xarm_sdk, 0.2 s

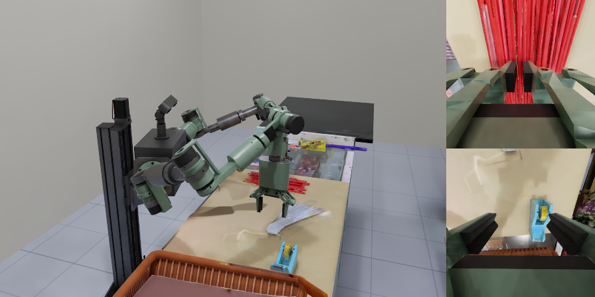R 545 -470 182, 0 0 -100, 96 -29 0, 74. L 590 176 32, 0 -1 -100, -29 -96 1, 10. Base. Head 0 41. Camera 522 -1636 835, -11 93 -34, 99 12 0
right.set_servo_cartesian([544.5, -470.3, 181.9, -179.9, 0.1, 72.9])
right.set_gripper_position(830)
left.set_servo_cartesian([590.1, 176.2, 31.5, 179.7, -0.1, -16.8])
left.set_gripper_position(110)
base.move(0.0, 0.0, 0.0)
head.move(0.0, 41.3)

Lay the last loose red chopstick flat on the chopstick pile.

right.set_servo_cartesian([544.6, -470.1, 181.6, -179.9, 0.1, 73.0])
right.set_gripper_position(845)
left.set_servo_cartesian([590.9, 179.1, 39.9, 180.0, 0.0, -16.5])
left.set_gripper_position(584)
head.move(0.0, 41.2)
